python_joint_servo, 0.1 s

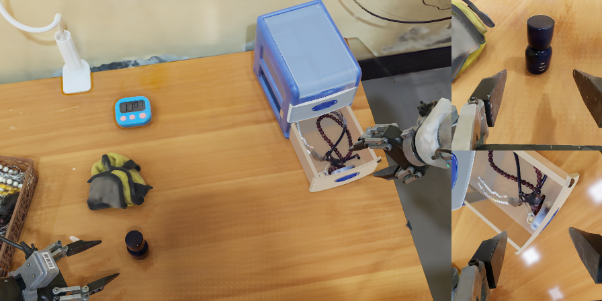R joints -43 33 10 108 154 -15 72, 480 -247 100, 34 32 -88, -64 -60 -47, 62. L joints 72 -37 -24 -91 -29 -2 61, 409 210 48, 33 -84 -42, -93 -37 1, 64. Camera 102 66 943, 46 -9 -88, -19 -98 0
right.servo_j([-0.754, 0.583, 0.171, 1.893, 2.679, -0.270, 1.260])
right.gripper.move(0.062)
left.servo_j([1.250, -0.642, -0.415, -1.590, -0.513, -0.033, 1.058])
left.gripper.move(0.064)

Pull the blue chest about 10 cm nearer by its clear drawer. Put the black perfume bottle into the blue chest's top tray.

right.servo_j([-0.752, 0.584, 0.167, 1.889, 2.677, -0.271, 1.259])
right.gripper.move(0.060)
left.servo_j([1.247, -0.645, -0.412, -1.590, -0.511, -0.032, 1.057])
left.gripper.move(0.063)
